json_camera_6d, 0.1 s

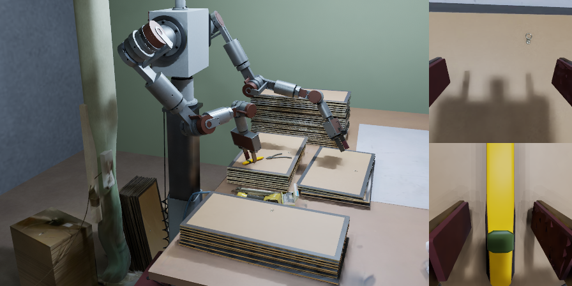R 182 77 2153, 26 81 52, 64 26 -73, 45. L 667 25 2231, 44 89 -11, -50 14 -85, 83. Base. Camera 925, 0 -94 -34
{"right": {"position": [0.182, 0.077, 2.153], "rotation": [0.724, -0.524, 0.450, 0.637, 0.257, -0.726], "gripper": 0.045}, "left": {"position": [0.667, 0.025, 2.231], "rotation": [0.745, -0.427, -0.512, -0.503, 0.144, -0.852], "gripper": 0.083}, "base": [0.000, 0.000, 0.000]}

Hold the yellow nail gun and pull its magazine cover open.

{"right": {"position": [0.180, 0.069, 2.151], "rotation": [0.724, -0.524, 0.450, 0.638, 0.258, -0.726], "gripper": 0.046}, "left": {"position": [0.667, 0.025, 2.231], "rotation": [0.745, -0.428, -0.511, -0.502, 0.145, -0.853], "gripper": 0.084}, "base": [0.000, 0.000, 0.000]}
